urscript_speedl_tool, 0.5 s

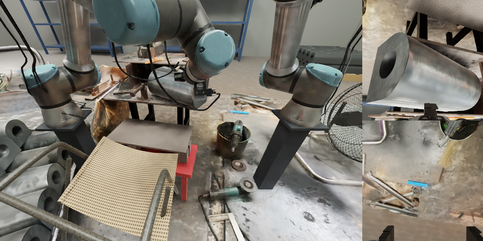R 607 -38 939, 0 88 48, -100 0 0, 88. L 28 194 574, -13 46 88, -99 0 -15, 1. Camera 379, 0 57 82, 100 0 0

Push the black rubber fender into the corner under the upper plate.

speedl(in_tool([0.000, 0.000, 0.000, 0.00, 0.00, 0.00]), a=5) # right
rq_move(0) # right
speedl(in_tool([0.086, -0.224, 0.127, 0.16, 0.00, 0.09]), a=5) # left
rq_move(254) # left
